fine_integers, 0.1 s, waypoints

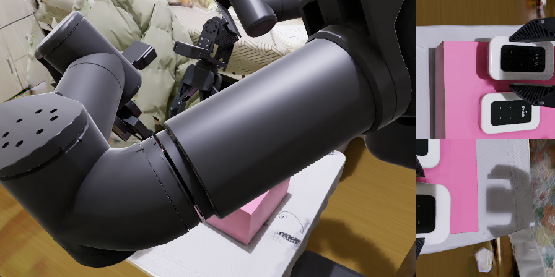R 430 -3 157, 4 57 -82, 100 -6 1, 56. L 427 137 208, -3 -42 -91, -100 6 0, 84. Camera -14 564 721, 42 -65 -64, -84 -55 0
43033,-331,15682,-19344,-18243,-6175,5646,42662,13651,20773,19111,-20361,4170,8412

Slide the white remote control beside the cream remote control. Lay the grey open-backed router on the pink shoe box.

42865,-440,13282,-19266,-18296,-6165,3517,42701,13638,20729,19179,-20325,4198,8489
